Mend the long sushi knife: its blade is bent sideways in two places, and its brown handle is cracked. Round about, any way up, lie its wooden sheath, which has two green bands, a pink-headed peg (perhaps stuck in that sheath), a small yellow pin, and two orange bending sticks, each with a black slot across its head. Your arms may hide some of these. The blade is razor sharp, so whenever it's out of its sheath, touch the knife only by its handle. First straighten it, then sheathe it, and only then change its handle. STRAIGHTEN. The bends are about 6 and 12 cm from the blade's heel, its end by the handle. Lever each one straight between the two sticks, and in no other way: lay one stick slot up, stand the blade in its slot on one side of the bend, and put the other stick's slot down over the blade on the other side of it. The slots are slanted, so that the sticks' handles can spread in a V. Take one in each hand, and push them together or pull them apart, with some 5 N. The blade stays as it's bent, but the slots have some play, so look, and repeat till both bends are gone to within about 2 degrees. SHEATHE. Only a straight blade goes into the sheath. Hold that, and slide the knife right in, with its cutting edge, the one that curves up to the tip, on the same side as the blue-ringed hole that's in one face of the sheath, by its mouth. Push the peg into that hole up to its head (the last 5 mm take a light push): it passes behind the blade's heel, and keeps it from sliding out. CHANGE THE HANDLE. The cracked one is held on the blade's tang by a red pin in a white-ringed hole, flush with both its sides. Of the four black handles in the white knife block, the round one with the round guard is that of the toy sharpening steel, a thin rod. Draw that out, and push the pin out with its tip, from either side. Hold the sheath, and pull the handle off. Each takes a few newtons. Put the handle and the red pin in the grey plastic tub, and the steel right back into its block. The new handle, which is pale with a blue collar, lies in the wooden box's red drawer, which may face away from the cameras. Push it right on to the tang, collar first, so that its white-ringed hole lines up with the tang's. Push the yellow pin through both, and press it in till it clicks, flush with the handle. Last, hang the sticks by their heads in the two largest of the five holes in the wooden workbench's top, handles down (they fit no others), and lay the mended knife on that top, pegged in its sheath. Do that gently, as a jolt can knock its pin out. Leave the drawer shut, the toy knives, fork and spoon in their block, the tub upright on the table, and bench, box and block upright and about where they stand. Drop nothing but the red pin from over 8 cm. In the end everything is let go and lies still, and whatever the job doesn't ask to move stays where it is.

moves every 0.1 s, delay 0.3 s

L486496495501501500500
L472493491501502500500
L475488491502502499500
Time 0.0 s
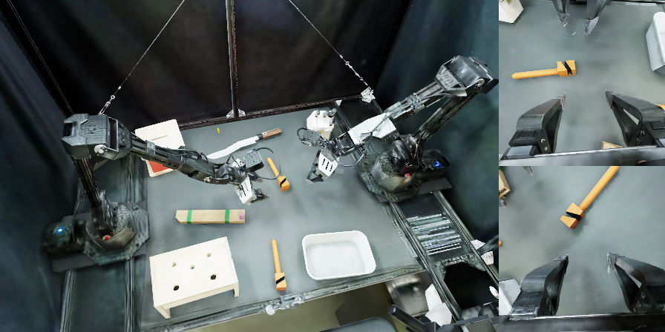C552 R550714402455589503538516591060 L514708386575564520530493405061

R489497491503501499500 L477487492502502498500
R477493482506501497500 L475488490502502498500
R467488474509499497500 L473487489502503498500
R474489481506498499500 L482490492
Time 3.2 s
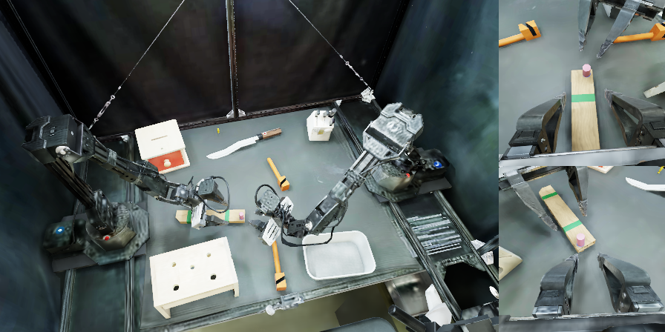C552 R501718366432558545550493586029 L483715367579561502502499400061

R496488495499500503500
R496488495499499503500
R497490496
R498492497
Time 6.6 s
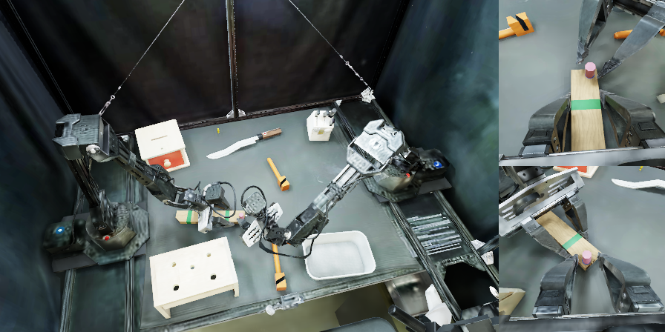C552 R493719368442556559568495573029 L487722367579561501502499400042

R501501500500500499471
R500501499500500500471
R500501501500500500485
R501501500500500500488
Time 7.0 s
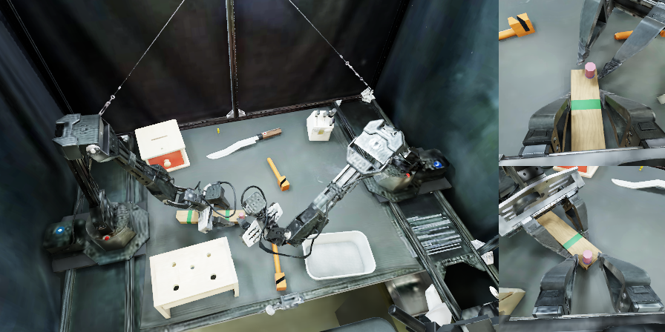C552 R493719368442556559568495573022 L487722367579561501502499400042

R500499500500500500488
R500499500500500500488
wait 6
R500496500
R500491499
R500487500
R499483500
R499477500
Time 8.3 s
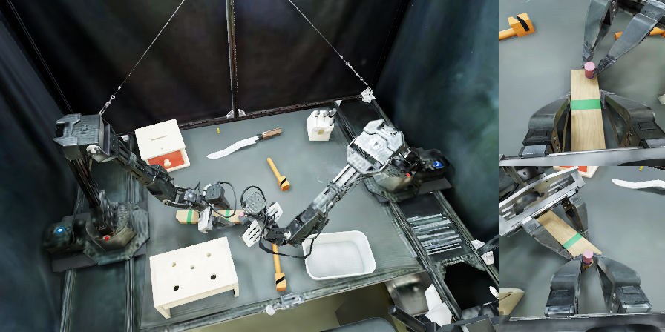C552 R493719368442556559568494573013 L487722367579561501502499400042

R499474499
R498475499
R498479499
R498481499
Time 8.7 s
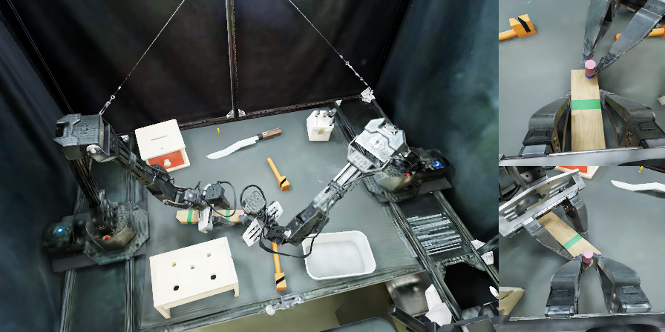C552 R493717368443557559568493573013 L488722367580561501502499400042

R498484499
R498484499
R498484499
R499484500
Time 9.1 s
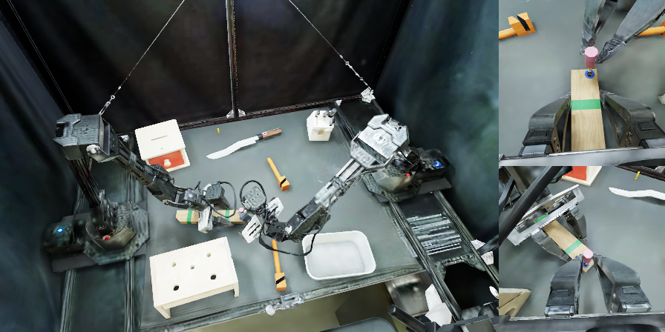C552 R493712368443557559568493573013 L487722367579561501502499400042

R499486500
R499489498
R498491499
R498493499
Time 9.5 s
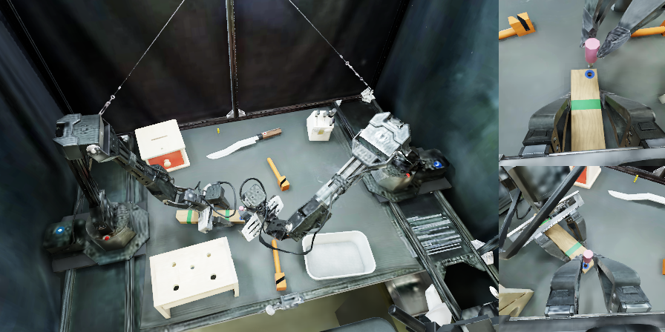C552 R493709368443557559568493573013 L487722367579561501502499400042

R499493500
R499493500
R499494500
R499496499
R499497500
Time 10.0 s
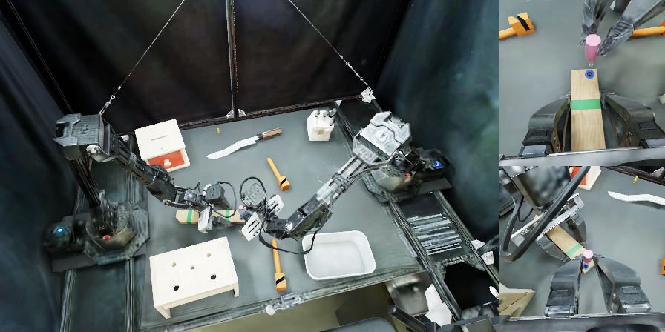C552 R493708368442557559568494573013 L487722367579561501502499400042

hold
hold
hold
hold
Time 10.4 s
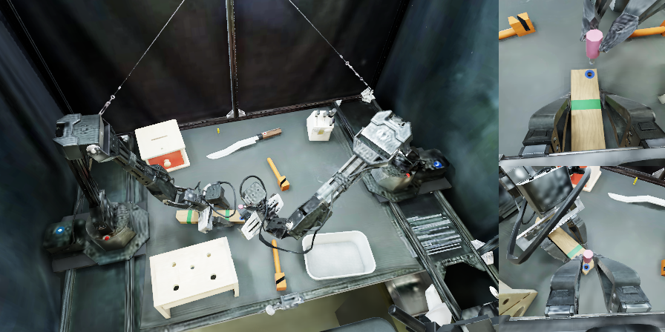C552 R492707368442556559568494573013 L487722367579561501502499400042

R501499507503494495490 L500500500500500500517
R502499513505489489490 L500500500500500500517
R504502518506485485490 L500499500500500500513
R506504520506485484490
R507506520506485484490
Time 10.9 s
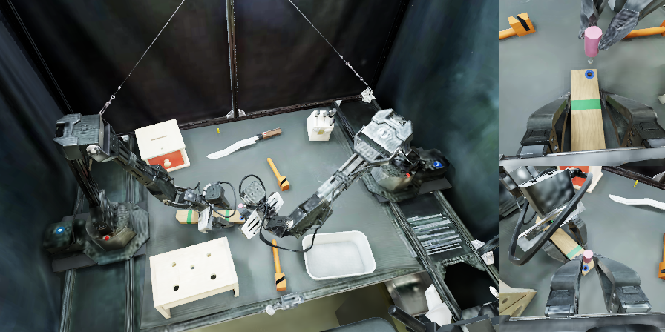C552 R492705369441557557565491576013 L487722367579561501502499400050

R507507518506485484490
R507508519506485484490
R508508517506485483490
R508509517505485483490
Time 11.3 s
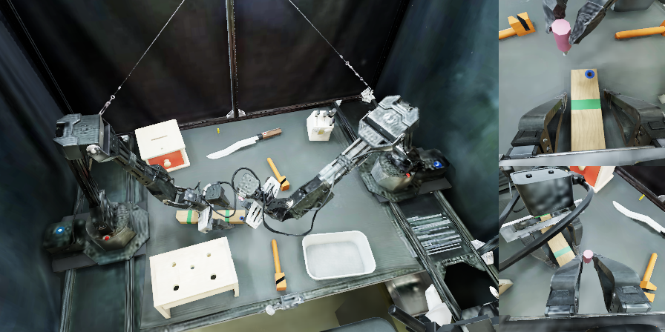C552 R493704375442563552548475584013 L487722367579561501502499400057

R508510518505485484490
R507510517505485484490
R507510517505485484490
R507511517504486484490
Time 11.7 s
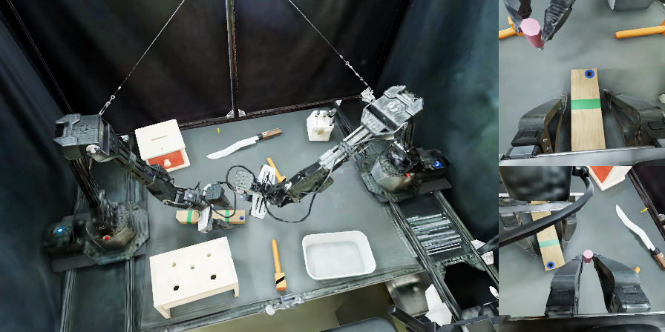C552 R494704383446571545521459589013 L487722367579561501502499400057

R508511517504486484490
R508511517505486484490
R508512517505486483490
R508513516505486483490
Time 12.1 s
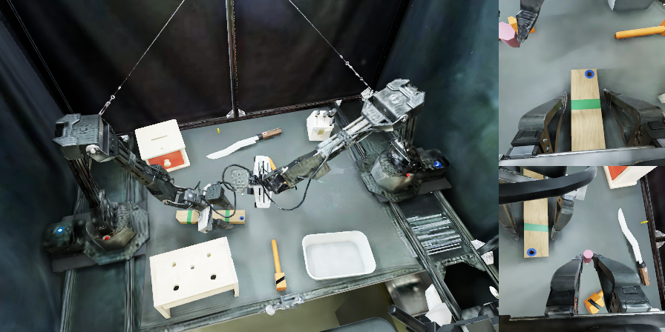C552 R495705388450576541498451587013 L487722367579561501502500400057

R507510517504486484490
R506510516504486485490
R505509517505486485490
R504507514504488486490 L495486500
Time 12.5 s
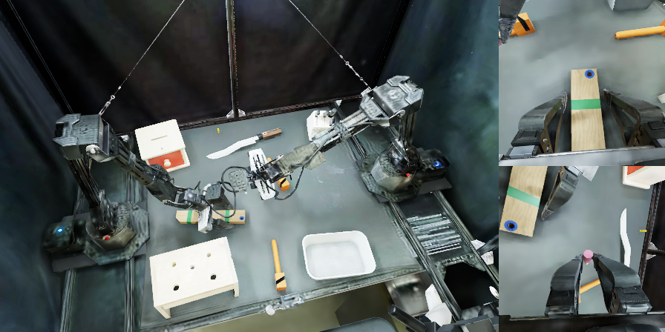C552 R497707396460583539467447578013 L487722367579561501502500400057

R504509513504489487490 L489473499499499501500
R503511509502492489490 L487470500
R504514509503492489490 L493470497497495504500
R504515510503491488490 L501468494495491505500
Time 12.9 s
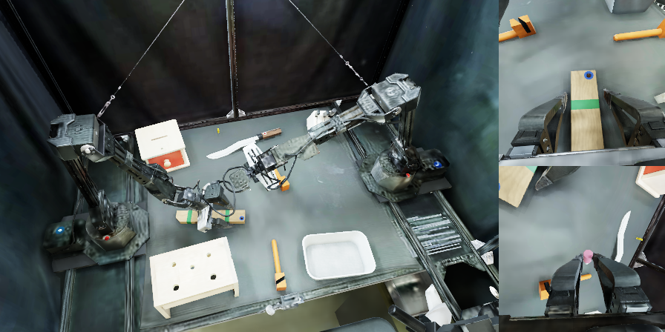C552 R498707403467586538444450566013 L487719367579561501502499400057

R504515509503491488490 L508467492496491505500
R504516512504490487490 L514465488495489505500
R505517514505488485490 L517466490495487505500
R503515509503492489490 L514474491496491505500
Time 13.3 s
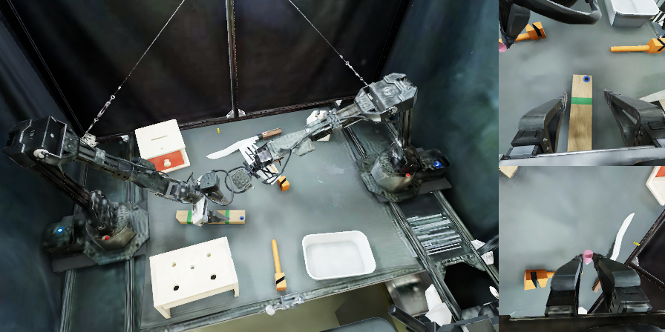C552 R499708406472588539432453557013 L484709367577564504510493401057

R502512504500498494490 L509485494496496503500
R503513506501494492490 L511482492493492503500
R504515510504489487490 L516475488490486504500
R506518516505487484490 L520471484490484506500
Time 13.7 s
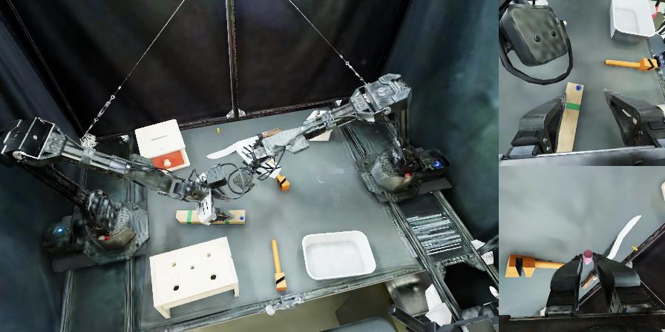C552 R500710411479589541419461544013 L488699363572569510524489403057

R506518518506486483490 L520473483490485506500
R506518518506486483490 L519477485490484507500
R506519517506486483490 L519479485489484507500
R507519517506486483490 L519484483489484507500
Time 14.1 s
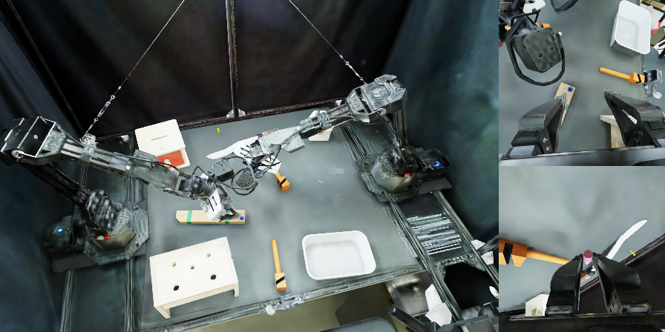C552 R500712416486589544409471529013 L491692360565575512542479412057

R507519517506486482490 L519486483489484507500
R506524515505488484490 L519490483489484507496
R505529513504490487490 L519492483489484507500
R504530506502494492490 L519495483489484507482
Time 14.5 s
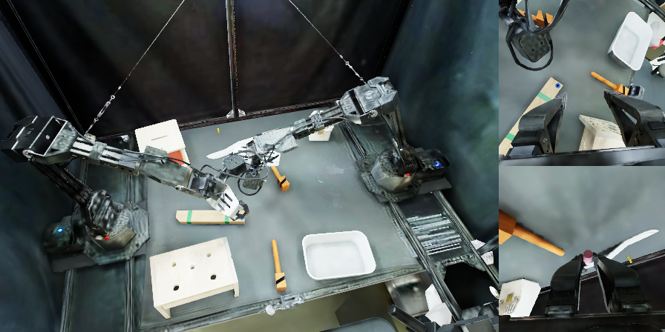C552 R501715422494587549401488509013 L497686355555582514561471426057

R503531502501498495490 L519498483489485507484
R503524499500499497490 L518502483488485508483
R505518499 L518505482488485508491
R505513498499501498516 L519509482488485508495
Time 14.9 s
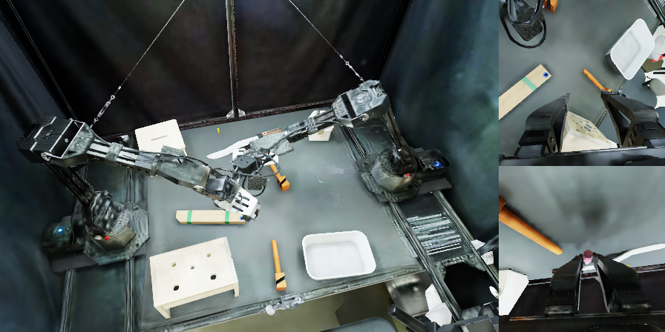C552 R502720426498585553400499498013 L502685351544589512578468446043

R506513498499501497516 L519511482488485509500
R506513499499501497513 L519515482488485510500
R506513498499501497500 L519517483489485510500
R505510499 L519522483489485510500
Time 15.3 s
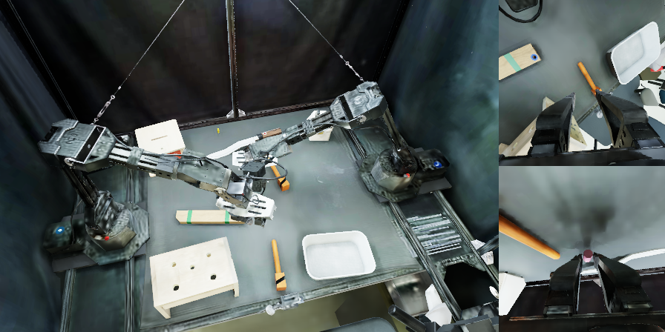C552 R501722426498584553400499497020 L507689345533594505590470468031

R504506499 L519525483489485511500
R503504500 L519527484489486511500
R501502500 L518530487490487512500
R501501500 L513521492493491508500
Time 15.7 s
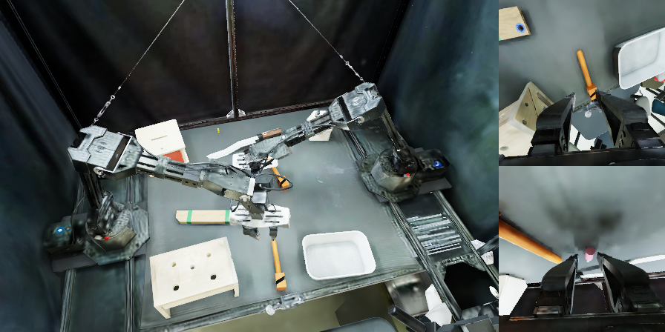C552 R502725426500585553400501497028 L512697338520598496597480489031

R501490496 L512522493494492507500
R501477493499499500500 L513526492494492508500
R501468491 L514531491493491509500
R506465488493494501500 L511518496496494505500
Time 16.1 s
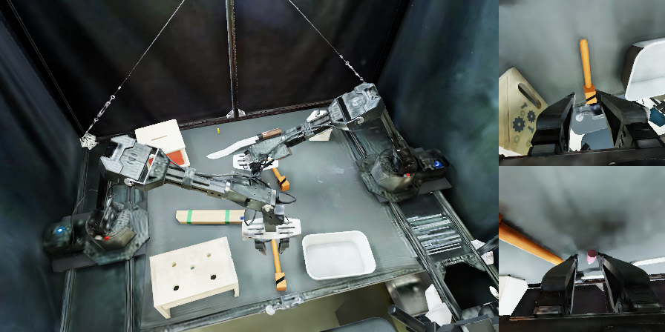C552 R503726426501585553400502498028 L516708333507599488600493504031

R511468484488489500500 L507504500498497502500
R516476484485487499500 L505496502
R519483487484488499500 L504495503
R519489489484489499500 L504495503
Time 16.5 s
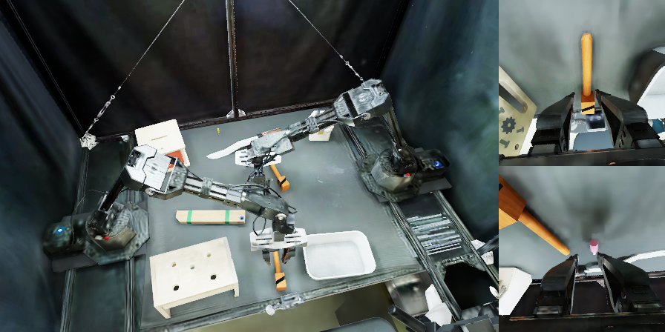C552 R506719423501587548400504494028 L519719330499598482599503511031

R520493488483489499500 L504495503
R519498488484490499500 L503496503
R517500489486491499500 L502496502
R514501491489493499500 L501498501
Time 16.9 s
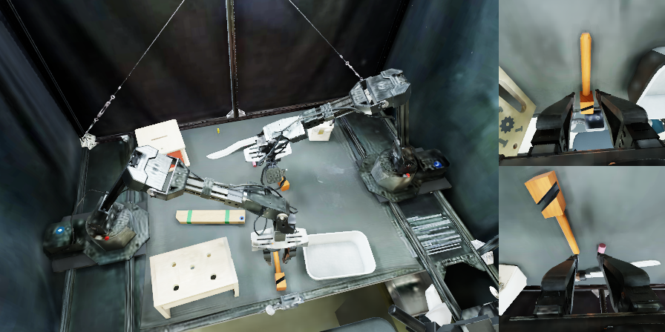C552 R512715418498595531403505478028 L519718330499598482599503512031

R510502492491494500500
R508502494493495500500
R507502494494496500500
R506501495495497500500
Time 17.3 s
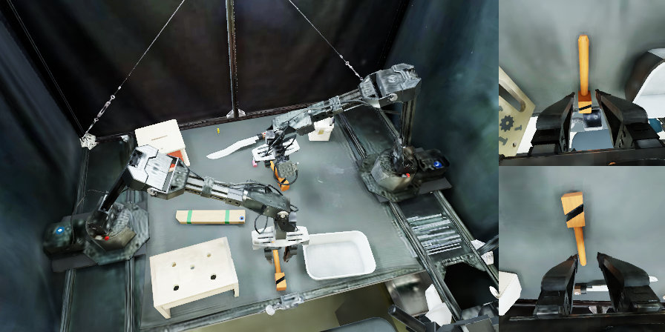C552 R518716415498599515406503467028 L520718331499598482599503512031

R505501495496497500500
R505500496496497500500
R505500496495496500500
R503499498497498500500
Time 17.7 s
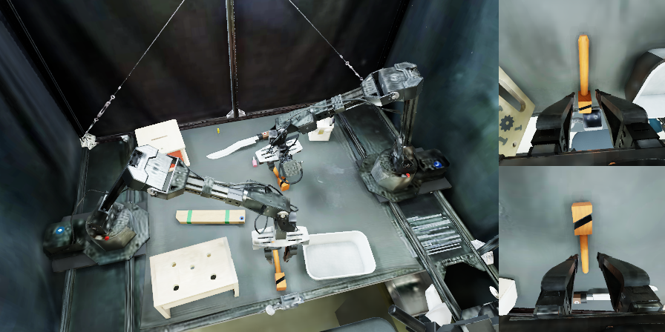C552 R521718413498600509407502463028 L520718331499598482599503512031

R501498499
R500498499
R499497499
R499497499
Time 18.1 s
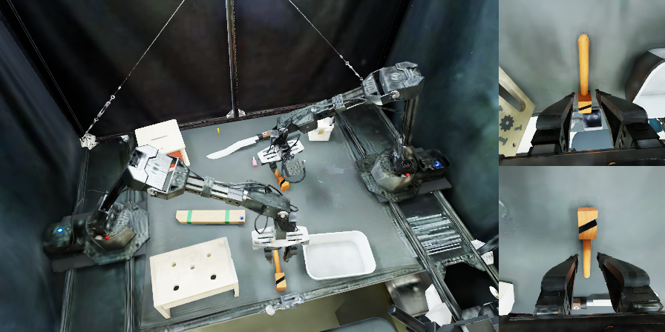C552 R522719412499600505408501460028 L520718331499598482599503512031

R499497499
R499497499
hold
hold
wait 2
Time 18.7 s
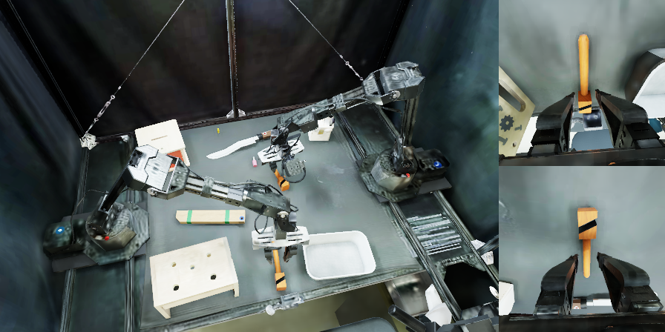C552 R522719412499600505408501460028 L520718331499598482599503512031

hold
R499508499 L500508499
R499517499 L501517500
R500524499499500501500 L501523500500501499500
R502529499 L500529500
R503521499 L499524499
R503513500 L498515499
R504508500 L498509500
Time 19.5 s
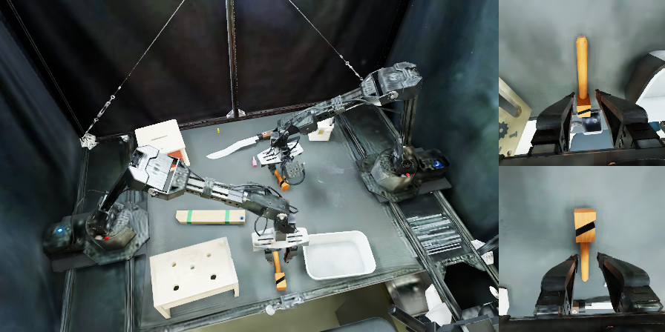C552 R521723412496600504409498460028 L521721331501598482599501513031

R503506500 L498508500
R503506500 L498508499
R502505500 L498508499
R502503501500500499472 L499505500500500501470
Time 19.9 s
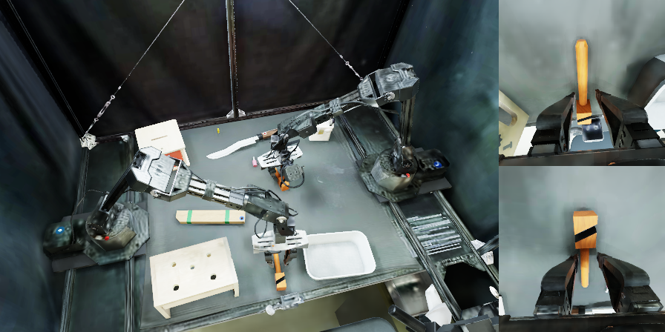C552 R521726411496600504409498460028 L521724331502598482599501513031

R501502501500500499472 L499504500500500501470
R501500500500500499485 L499502500500500500484
R501500501500500500488 L499502500500500500488
R500500500500500500488 L500501500500500500488
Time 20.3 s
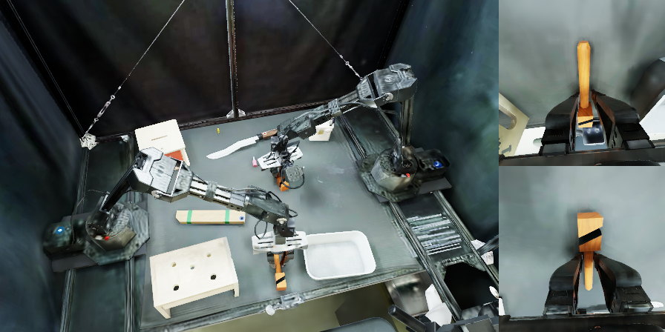C552 R522727411497600504408499460014 L520725331501598482599502512015

R500500500500500500488 L500501500500500500488
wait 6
R502488497 L499502500
R503475494
R508476481500499501490
R511484469500498502490
R511492467500497501490
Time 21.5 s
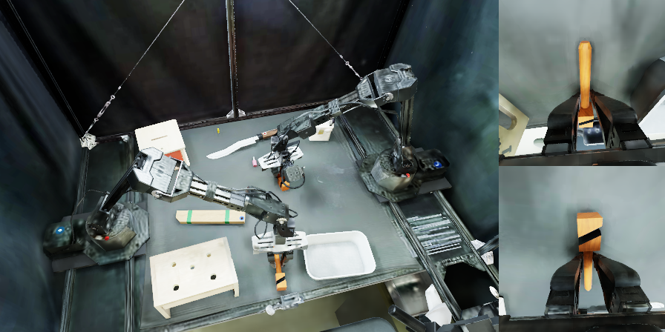C552 R523726411498600504408500460013 L520725331501598481599502512013

R512495464500496501490
R515495463500497501490
R513496467
R514496465500497502490
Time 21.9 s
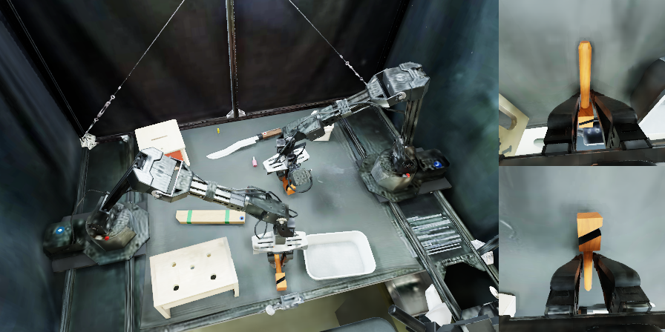C552 R527722403499600503409500458013 L520725331501598481599501512013

R515497464500497502490
R514497467500497501490
R510503473500497501490
R508509479
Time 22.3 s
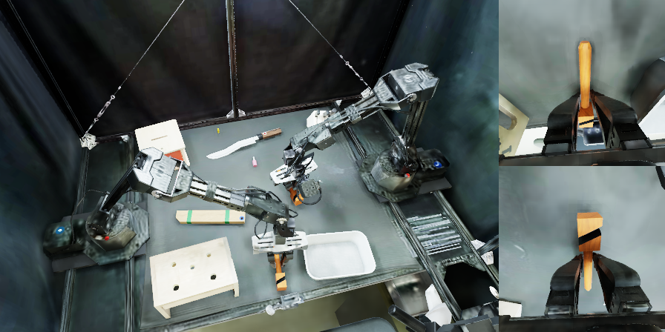C552 R532722392499600503410500456013 L520725331501598481599501512013

R505513487
R502516492
R502511496
R501505497
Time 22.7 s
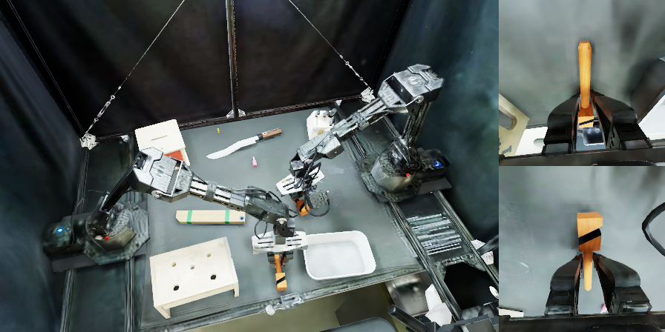C552 R535723384498600503411500455013 L520725331501598481599501512013

R501502497500499500518
R501502497500499500518
R501501497500499500514
R502500498
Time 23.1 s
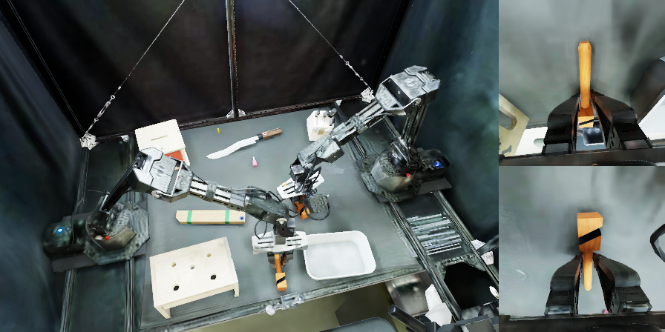C552 R536726383497600503411499454014 L520725331501598481599501512013

hold
hold
hold
hold
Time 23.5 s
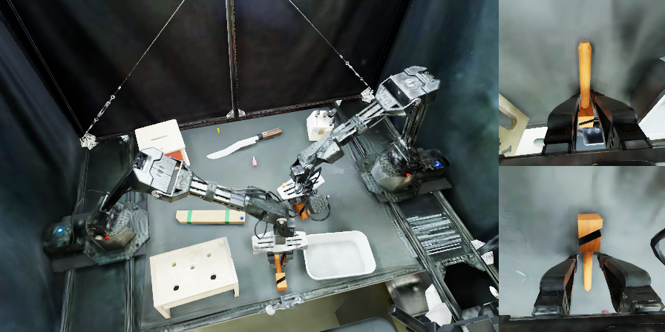C552 R536726383498600503411499454029 L520725331501598481599501512013

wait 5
R498485501498502500500
R496470503496503500500
R495466503496503501500
R486471508490506502500
R481477511484510501500
R478480516480513501500
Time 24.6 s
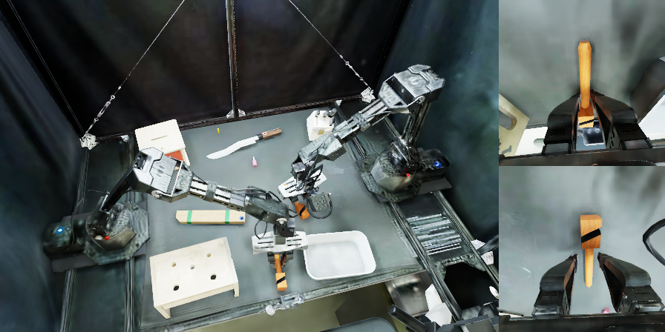C552 R537723382499600502411500454029 L520725331501598481599501512013

R476480516479514501500 L500502501
R477481514479514501500
R478482513479514501500
R478483514479513501500 L499487500
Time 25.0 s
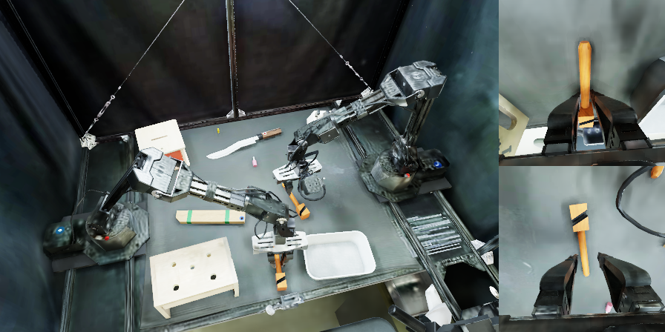C552 R533715386498599483407493465029 L520725331501598481599501512013

R477483514479513501500 L499471500
R483488510486509500500 L500472500
R485489509487508500505 L503462508502501496490
R485489508486508501505 L502457515504502494490
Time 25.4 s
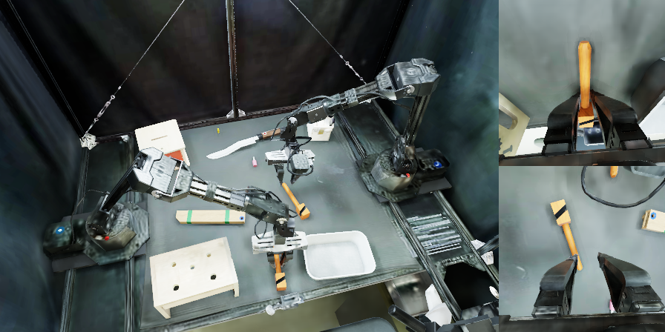C552 R526710390494592460403486482029 L520725331499598482599503512013

R484488510486508501500 L501456518505502494490
R484488513487509501500 L499459526506503493490
R484488511487509501500 L497462532507504493490
R484487511486509501500 L494462537508504492490
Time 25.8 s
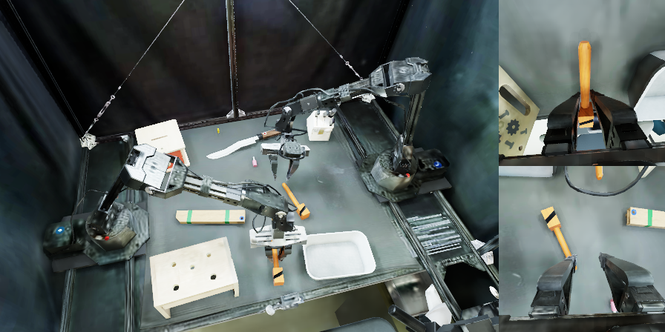C552 R522707393490584447401484494034 L518716333499599484600502509013

R487490508490506501500 L496473527506502494490
R487490509490506501500 L495475527506503494490
R486489509489507501500 L493474530507505494490
R484487512487508501500 L492468536509505493490
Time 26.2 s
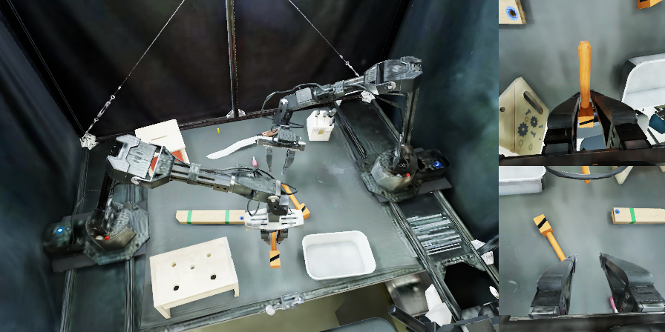C552 R518704396484576436401485506034 L517706342505600492600495504013

R487489510491506501500 L495476527506502495490
R487489510490506502500 L495477527506503494490
R486488510488507502500 L493475531508505493490
R485487513486509501500 L492471538509505492490
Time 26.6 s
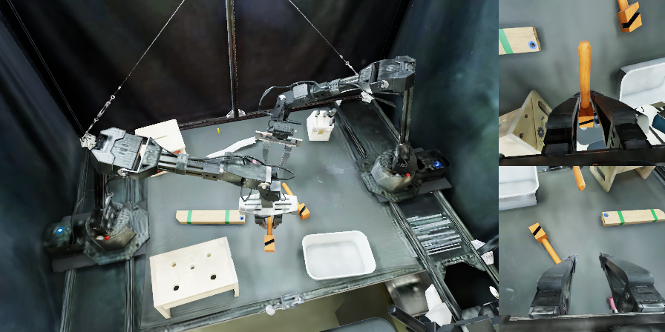C552 R515701399480567429402487515034 L514699351510600499599490498014

R488489512491507501500 L494478529506502495490
R488488511491506501500 L494480529507503495490
R486488510489507501500 L492480532508505494490
R484486513486509501500 L491474539510506492490
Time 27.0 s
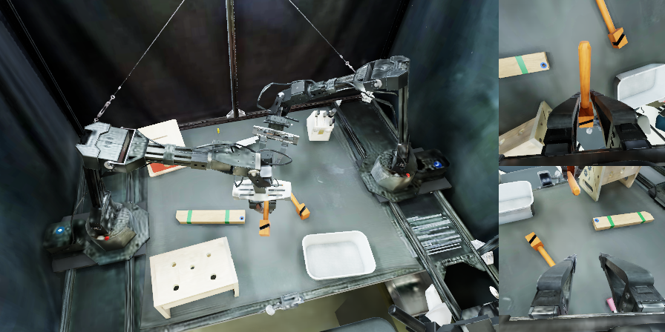C552 R512699400475559423403489523034 L512693359515599506598485491014

R488488511490507501500 L494480530507503494490
R488489511490507501500 L493482529507503494490
R487487511489507501500 L492481533509505494490
R485486514486509501500 L490479541510505493490
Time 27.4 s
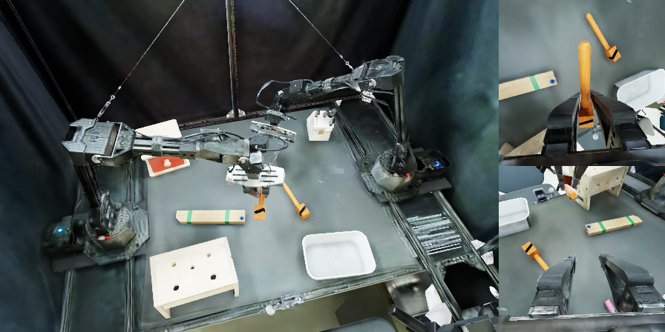C552 R509696403469548418405493532034 L509686370522597513597480484014

R489488512490507501500 L493483530507503494490
R488489513490507501505 L493485530507503494490
R487487512489507501505 L492484534509505494490
R486485514487509501500 L490481542511506493490
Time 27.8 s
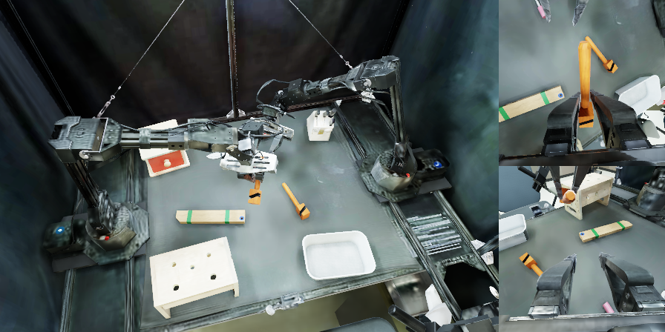C552 R506694405464539415408497538034 L507682378528594520594477476014

R489488512491507501500 L492486532508503494490
R488487513490507501500 L492488531508503494490
R487487513488507501500 L492488534509505494490
R486485516487509502500 L490486542511506493490
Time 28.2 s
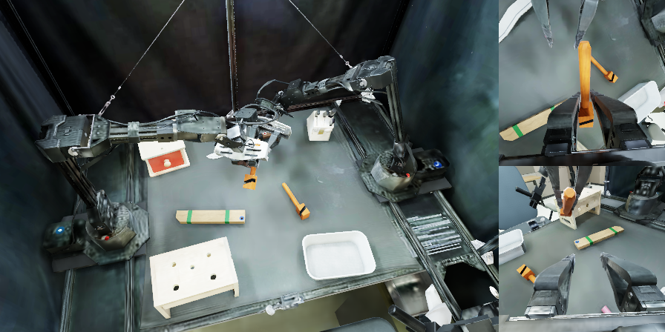C552 R502691408456528414411503546039 L504677390536589527591473468014

R490488514491507502500 L492488532507503494490
R490488513490507502500 L492490531507503494490
R488488512488507501500 L491491534509505493490
R488487514487508501500 L490490539510505492490
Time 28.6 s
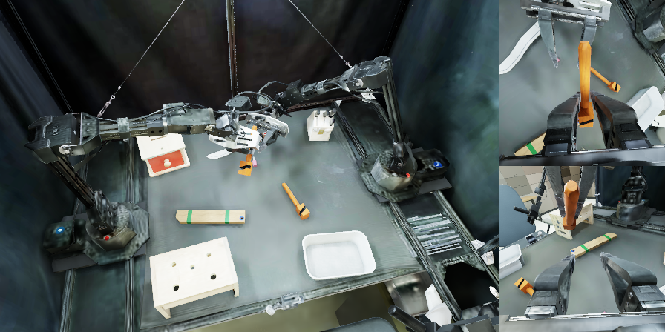C552 R499689410451518415415509551039 L501674399542585532587471460014

R491489512491506501500 L491492532507503494490
R492490512492506501500 L493493525506503495490
R493491511493505501500 L495495521506503496490
R493491511493505501500 L495495522506502495490
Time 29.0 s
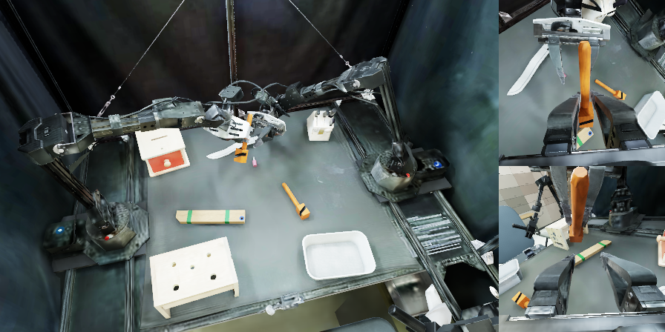C552 R495686413444507418419516557039 L497672411551578537582470451014

R495492510494504501500 L496495519505502495490
R495492509495504501500 L496495516504501496490
R496494508496503501500 L497495513503501497490
R497495508496503501500 L498495511503501497490
